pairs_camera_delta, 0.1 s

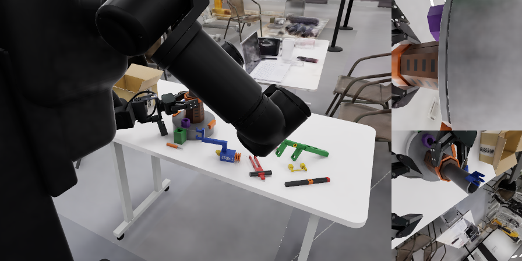R 74 -149 1040, 10 4 99, 78 -62 -5, 68. L -8 -127 1141, 95 -25 16, -27 -51 82, 71. Camera 631, -1 -85 -52

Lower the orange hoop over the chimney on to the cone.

R: position x=+0 y=+0 z=+0 rotation rx=+0.1 ry=+0.0 rz=+0.0 grip=+1 | L: position x=-1 y=+2 z=+1 rotation rx=-0.4 ry=+0.0 rz=+0.1 grip=+12
